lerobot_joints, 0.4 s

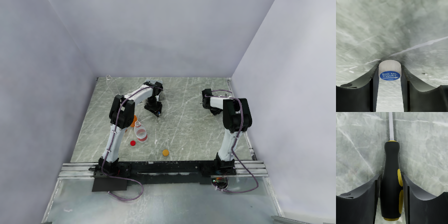R joints 5 116 67 -25 53 70, 395 -389 19, 23 -79 -57, -96 -28 0, 30. L joints -30 137 112 -69 1 -91, 377 52 15, -4 0 -100, 88 -48 -3, 28. Camera -124 8 855, 52 -3 -85, -2 -100 2
{"right_j1.pos": 5.1, "right_j2.pos": 115.6, "right_j3.pos": 66.9, "right_j4.pos": -25.4, "right_j5.pos": 53.2, "right_j6.pos": 70.0, "right_grip.pos": 34, "left_j1.pos": -30.0, "left_j2.pos": 136.7, "left_j3.pos": 112.5, "left_j4.pos": -68.5, "left_j5.pos": 0.9, "left_j6.pos": -90.6, "left_grip.pos": 32}

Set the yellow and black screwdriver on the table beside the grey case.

{"right_j1.pos": 4.6, "right_j2.pos": 116.1, "right_j3.pos": 67.1, "right_j4.pos": -25.5, "right_j5.pos": 51.4, "right_j6.pos": 69.2, "right_grip.pos": 15, "left_j1.pos": -34.4, "left_j2.pos": 126.4, "left_j3.pos": 101.5, "left_j4.pos": -66.1, "left_j5.pos": 0.2, "left_j6.pos": -80.9, "left_grip.pos": 14}
